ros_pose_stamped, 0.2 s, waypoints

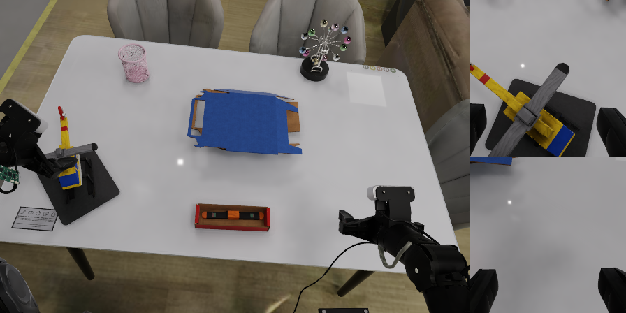R 248 -278 196, 62 3 -78, 5 -100 0, 74. L 353 397 211, 58 -26 -77, -55 -82 -14, 85. Camera 6 47 814, 51 -6 -86, 3 -100 9
right_pose: {position: {x: 0.2480, y: -0.2781, z: 0.1956}, orientation: {x: -0.944, y: -0.024, z: -0.329, w: 0.008}}
right_gripper: {position: 0.0744}
left_pose: {position: {x: 0.3532, y: 0.3967, z: 0.2111}, orientation: {x: 0.893, y: -0.295, z: 0.338, w: 0.034}}
left_gripper: {position: 0.0852}

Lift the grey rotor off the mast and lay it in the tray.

right_pose: {position: {x: 0.2478, y: -0.2782, z: 0.1957}, orientation: {x: -0.944, y: -0.023, z: -0.329, w: 0.009}}
right_gripper: {position: 0.0753}
left_pose: {position: {x: 0.3372, y: 0.4448, z: 0.1952}, orientation: {x: 0.894, y: -0.235, z: 0.381, w: 0.013}}
left_gripper: {position: 0.0859}
